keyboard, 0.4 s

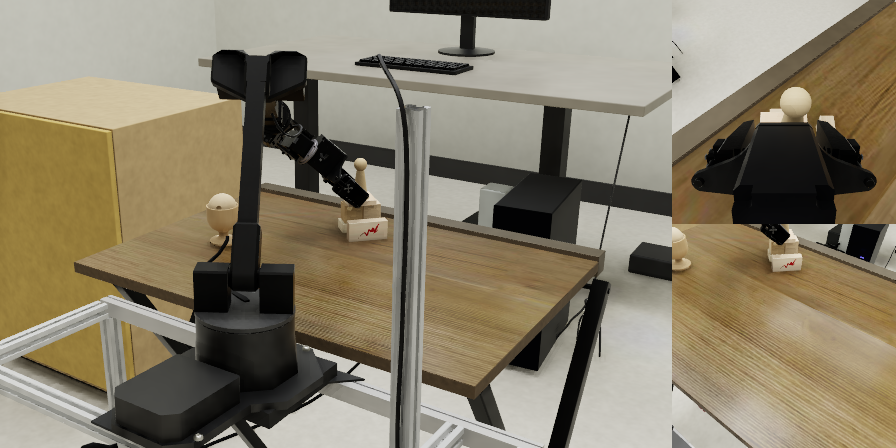R 25 386 1237, 72 67 17, 23 0 -97, 52. Camera 449, 0 33 94, 100 0 0

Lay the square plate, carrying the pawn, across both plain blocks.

> a31 r42 s7 k1 z2
